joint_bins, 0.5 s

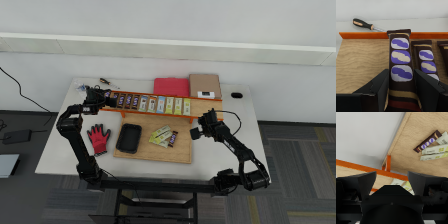R joints 19 78 40 -24 0 -2, 289 -237 255, 44 15 -88, -35 94 -2, 63. L joints 9 116 57 16 7 8, 486 391 215, 75 -1 -67, -2 -100 0, 28. Camera -164 -39 1213, 51 1 -86, 7 -100 3

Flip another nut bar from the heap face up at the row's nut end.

121 134 135 119 124 127 206 128 137 118 160 126 132 42
